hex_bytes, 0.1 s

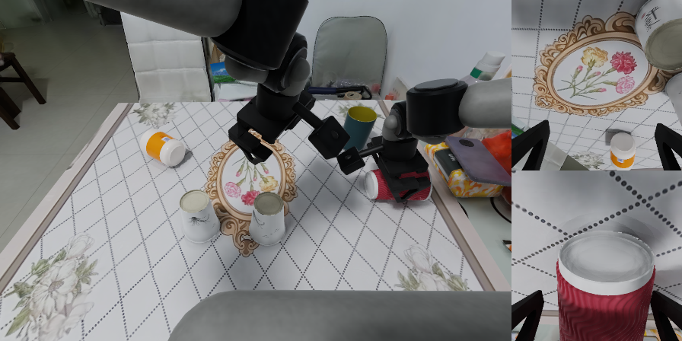R 290 404 359, 26 97 1, -3 0 100, 89. L 23 277 339, -6 96 28, -61 19 -77, 89. Base. Camera 452, 0 72 70, 100 0 0

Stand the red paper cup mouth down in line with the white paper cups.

80380D8047F17FE7FD00B800800800800800800006800800800
